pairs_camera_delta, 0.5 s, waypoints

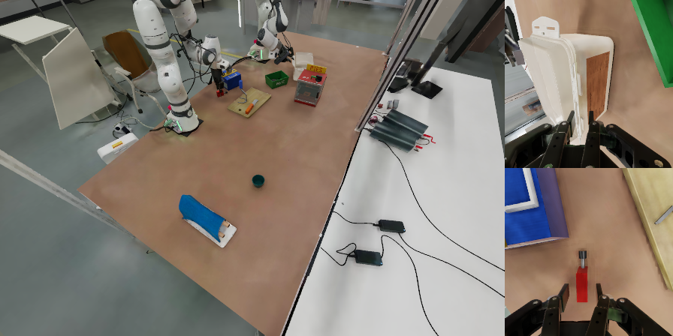R -241 -579 1449, 2 58 81, 52 69 -50, 45. L 309 -862 1561, 70 11 70, -69 35 63, 23. Camera 891, -2 -58 -81

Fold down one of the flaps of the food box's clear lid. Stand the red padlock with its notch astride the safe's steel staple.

R: position x=+1 y=+11 z=+19 rotation rx=+0.0 ry=+0.3 rz=+0.3 grip=-40 | L: position x=-18 y=+10 z=+13 rotation rx=-0.4 ry=-0.4 rz=-0.1 grip=+12
